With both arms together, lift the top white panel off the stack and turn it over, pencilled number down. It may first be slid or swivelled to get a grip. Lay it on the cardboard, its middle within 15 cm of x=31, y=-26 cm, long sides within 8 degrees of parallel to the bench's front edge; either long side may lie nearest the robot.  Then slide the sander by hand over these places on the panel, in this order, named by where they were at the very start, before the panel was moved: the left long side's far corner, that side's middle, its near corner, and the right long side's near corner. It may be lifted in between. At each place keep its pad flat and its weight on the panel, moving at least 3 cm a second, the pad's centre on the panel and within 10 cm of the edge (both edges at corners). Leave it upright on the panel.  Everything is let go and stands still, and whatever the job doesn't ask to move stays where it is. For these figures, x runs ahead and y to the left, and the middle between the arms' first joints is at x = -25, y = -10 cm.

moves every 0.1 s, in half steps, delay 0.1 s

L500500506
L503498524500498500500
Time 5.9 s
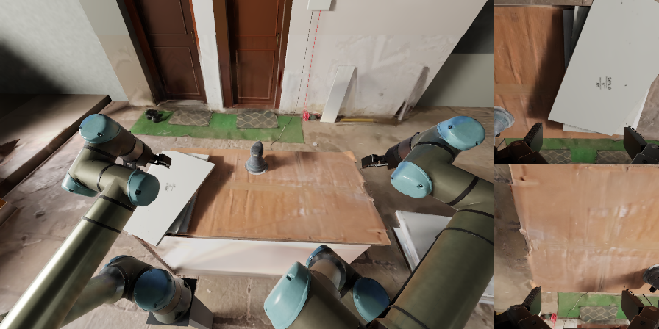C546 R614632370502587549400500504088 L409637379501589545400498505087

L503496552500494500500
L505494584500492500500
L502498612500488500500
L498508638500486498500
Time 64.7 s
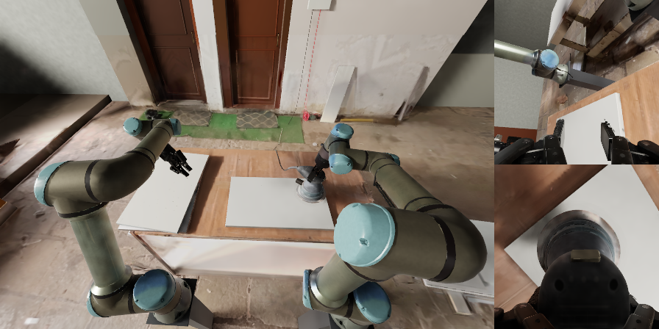C546 R582691400487599509440500420080 L427673400574541447453588502043

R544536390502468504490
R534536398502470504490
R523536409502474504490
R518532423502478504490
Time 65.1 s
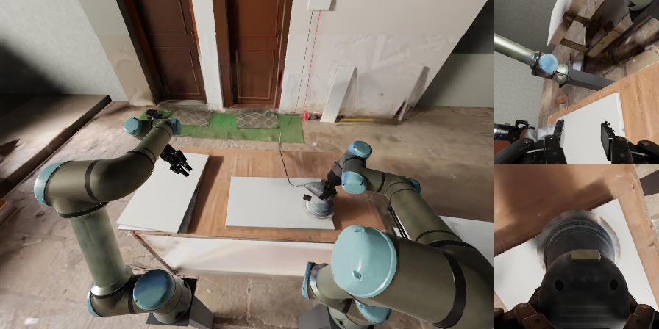C546 R588697383484598508455500411080 L427673400574541447453588502043

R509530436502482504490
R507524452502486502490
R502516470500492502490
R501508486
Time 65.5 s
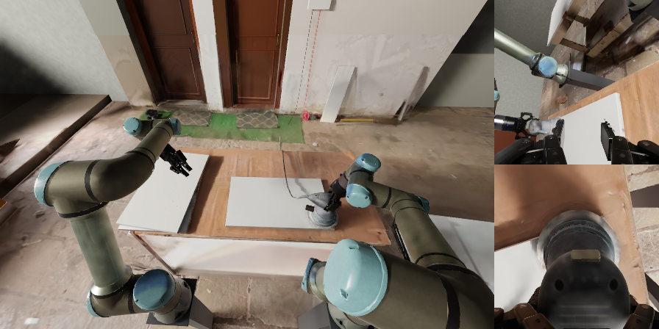C546 R590701373481598508465501406080 L427673400574541447453588502043

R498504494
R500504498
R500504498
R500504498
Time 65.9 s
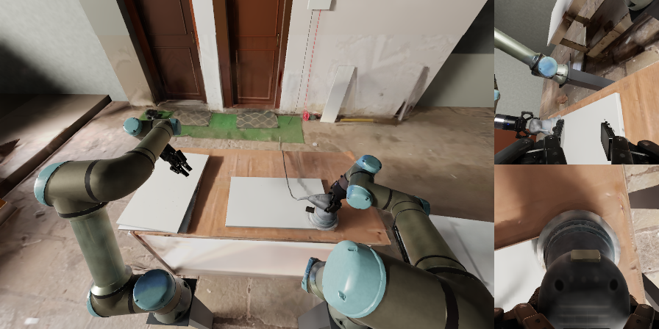C546 R590701372481598507466500406080 L427673400574541447453588502043

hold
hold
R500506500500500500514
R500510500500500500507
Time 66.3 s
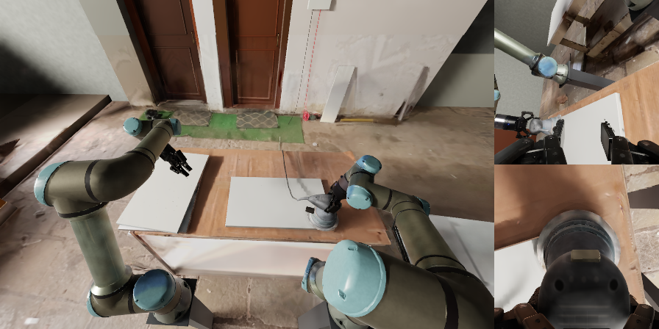C546 R590702372480598507465500406080 L427673400574541447453588502043

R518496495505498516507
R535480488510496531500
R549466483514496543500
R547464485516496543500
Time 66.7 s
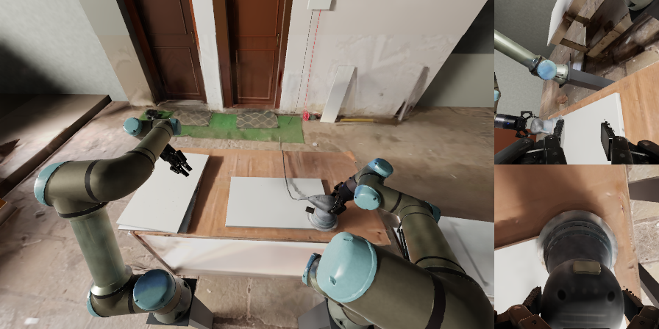C546 R595700370466593511467499405087 L427673400574541447453588502043

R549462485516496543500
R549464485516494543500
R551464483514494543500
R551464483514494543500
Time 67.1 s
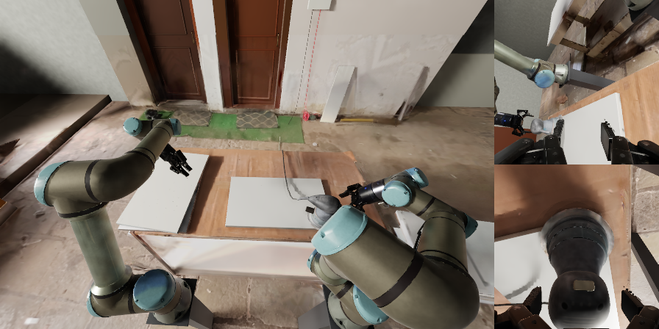C546 R603693367441579518471500404087 L427673400574541447453588502043

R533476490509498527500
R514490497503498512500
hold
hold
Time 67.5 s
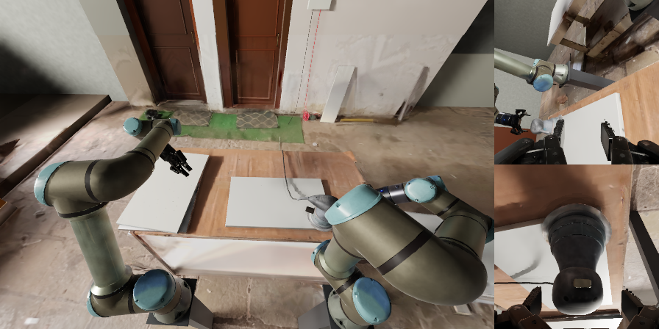C546 R608690366432571520472500404087 L427673400574541447453588502043

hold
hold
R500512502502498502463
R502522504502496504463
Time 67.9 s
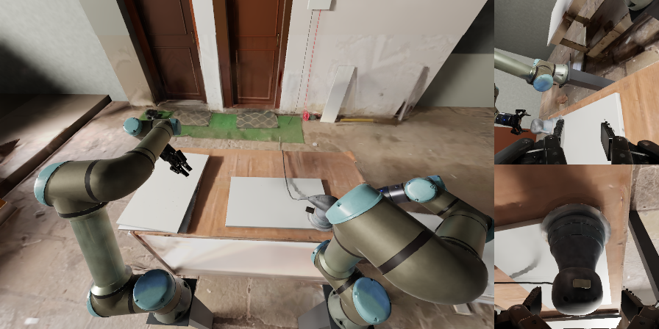C546 R608690366432570519472500404086 L427673400574541447453588502043

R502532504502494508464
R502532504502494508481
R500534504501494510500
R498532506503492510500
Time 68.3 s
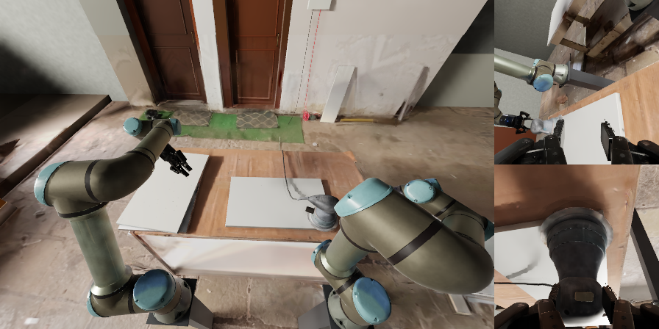C546 R608695367428567518475500403050 L427673400574541447453588502043

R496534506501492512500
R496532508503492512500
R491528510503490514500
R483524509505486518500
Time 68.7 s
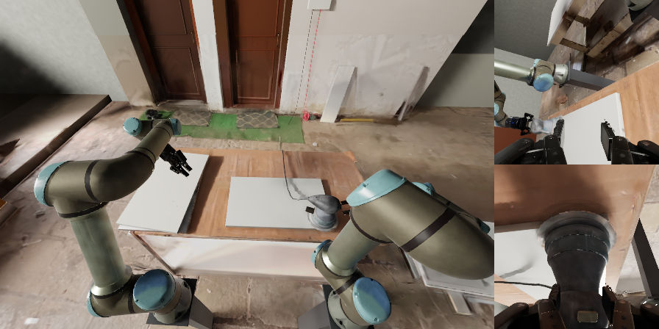C546 R607702368422561515481500402050 L427673400574541447453588502043

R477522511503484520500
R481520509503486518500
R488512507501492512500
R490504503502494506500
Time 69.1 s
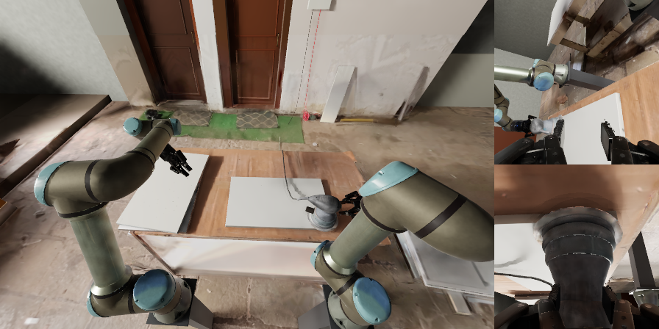C546 R604705369415551509490500401050 L427673400574541447453588502043

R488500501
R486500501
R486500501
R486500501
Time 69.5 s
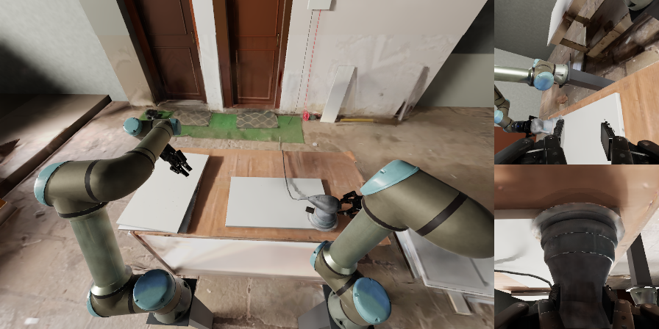C546 R602705370414551508491500400050 L427673400574541447453588502043

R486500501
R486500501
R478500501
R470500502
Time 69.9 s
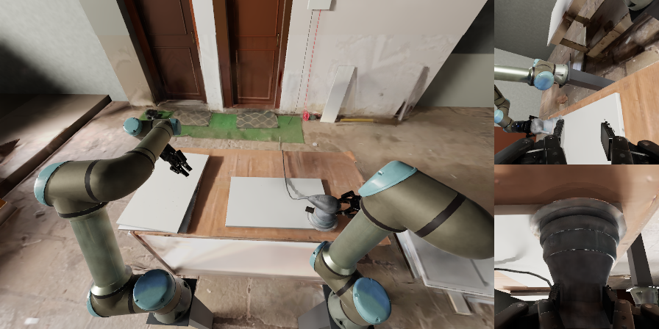C546 R599705370414551508491500400050 L427673400574541447453588502043

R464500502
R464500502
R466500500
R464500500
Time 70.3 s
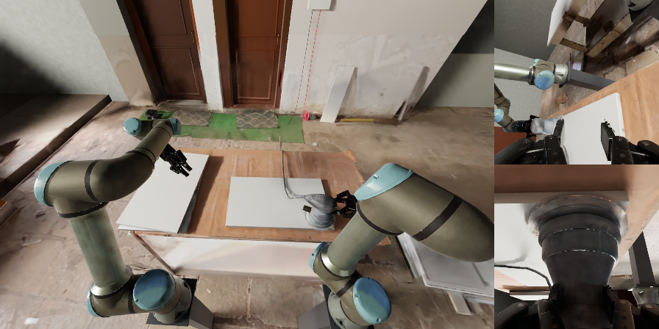C546 R593705370414551508491500400050 L427673400574541447453588502043

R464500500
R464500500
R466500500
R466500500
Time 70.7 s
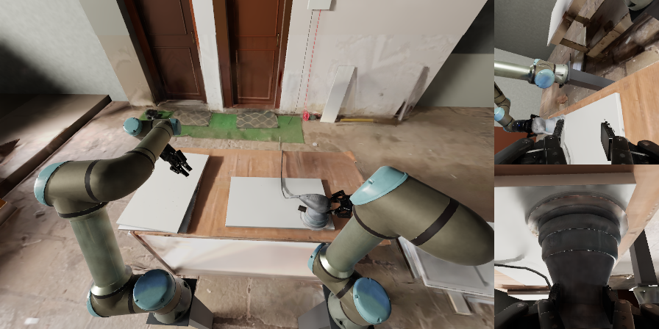C546 R588705371414551508491500400050 L427673400574541447453588502043

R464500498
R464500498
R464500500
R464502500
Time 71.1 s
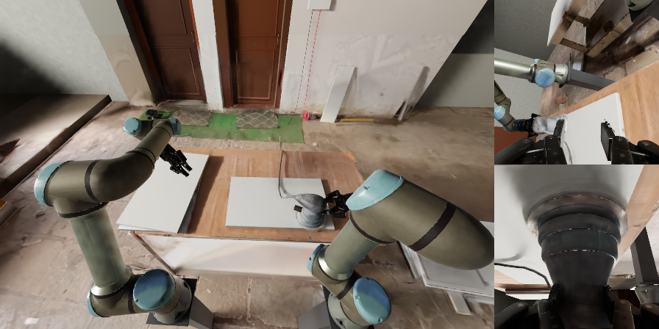C546 R582705371414551508491500400050 L427673400574541447453588502043

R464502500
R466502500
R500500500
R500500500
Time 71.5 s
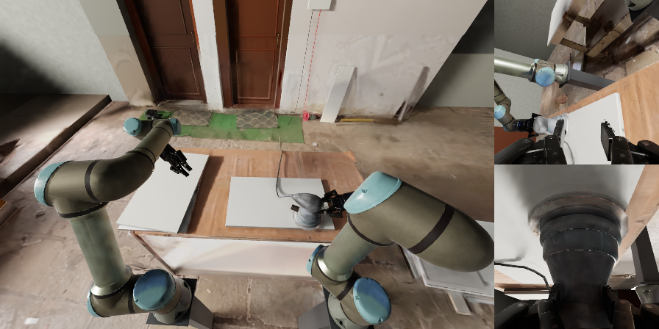C546 R577705371414551508491500400050 L427673400574541447453588502043

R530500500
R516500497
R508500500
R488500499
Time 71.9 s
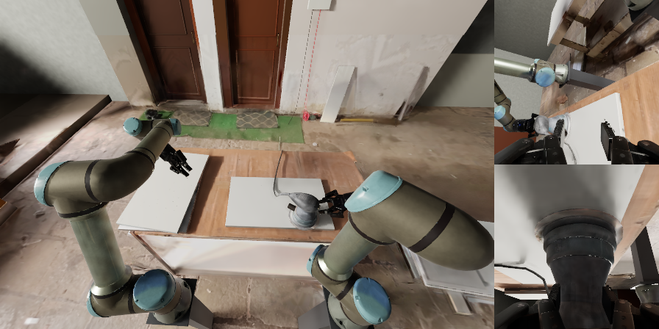C546 R581705371414551508491500400050 L427673400574541447453588502043

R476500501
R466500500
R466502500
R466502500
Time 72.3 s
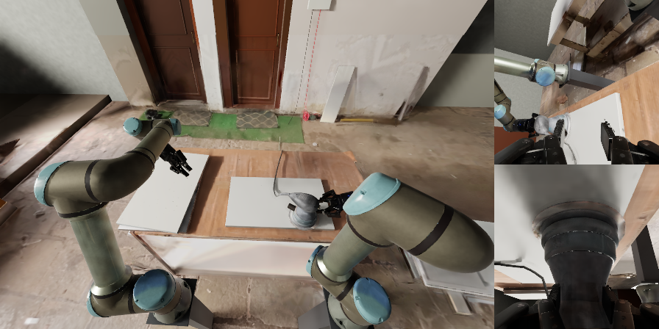C546 R576705371414551508491500400050 L427673400574541447453588502043

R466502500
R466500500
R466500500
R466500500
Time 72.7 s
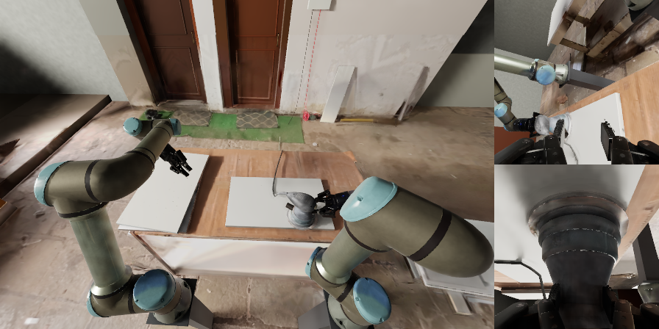C546 R571705371414551508491500400050 L427673400574541447453588502043

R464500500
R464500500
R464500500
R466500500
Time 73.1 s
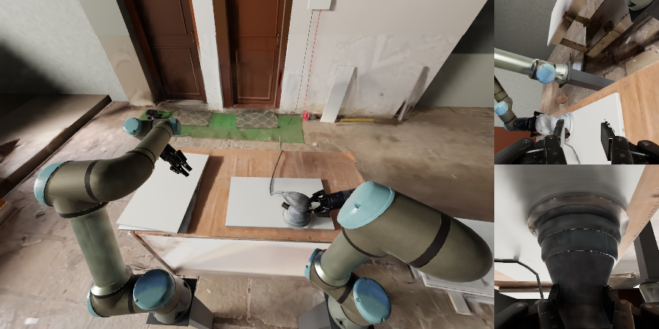C546 R565705372414551508491500400050 L427673400574541447453588502043

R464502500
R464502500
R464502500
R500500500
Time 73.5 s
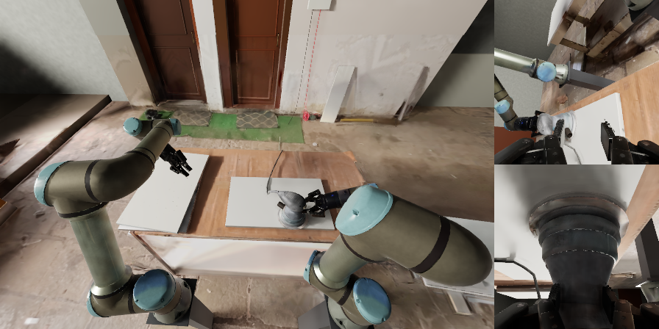C546 R561705372414551508491500400050 L427673400574541447453588502043

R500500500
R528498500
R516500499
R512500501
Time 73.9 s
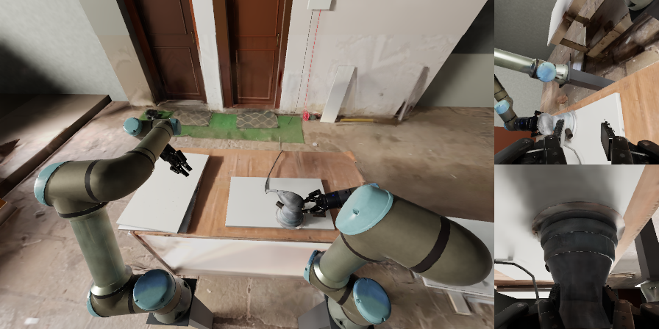C546 R561705372414551508491500400050 L427673400574541447453588502043

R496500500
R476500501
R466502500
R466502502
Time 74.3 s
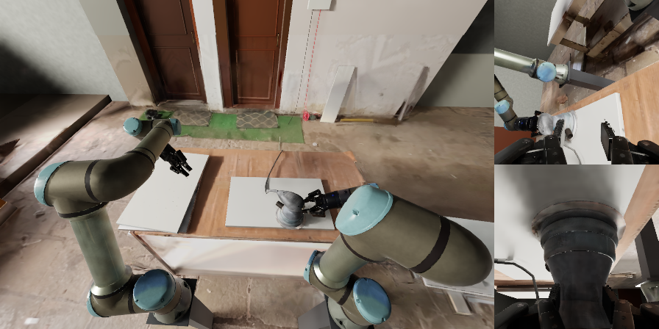C546 R560705372414551508491500400050 L427673400574541447453588502043

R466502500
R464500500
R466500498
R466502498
